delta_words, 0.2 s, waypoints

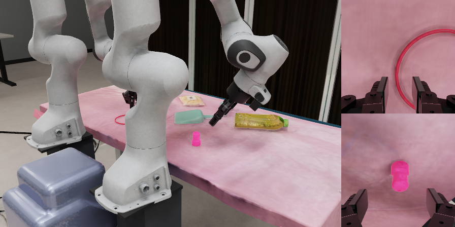R 156 402 1026, -51 82 26, -46 1 -89, 60. L -164 472 1353, -2 100 -1, -61 -2 -79, 26. Camera 517, 0 35 94, 100 1 0

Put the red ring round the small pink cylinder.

R right 27 up 34 near 19 tipnear 1 cw 1 open 1 L right 3 down 16 away 2 tipright 1 close 1
